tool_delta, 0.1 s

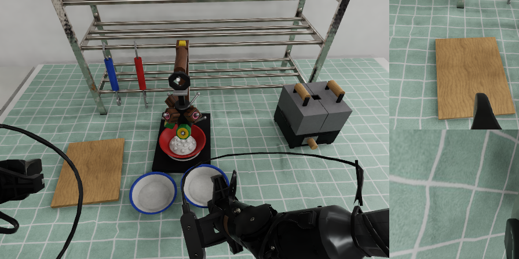R 38 484 240, -24 77 60, -25 -64 72, 4. L -270 313 220, -3 61 79, 100 0 3, 34. Camera 528, 0 72 69, 100 1 0

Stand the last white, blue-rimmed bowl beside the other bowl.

R502491501502500497496 L500500500500500500501
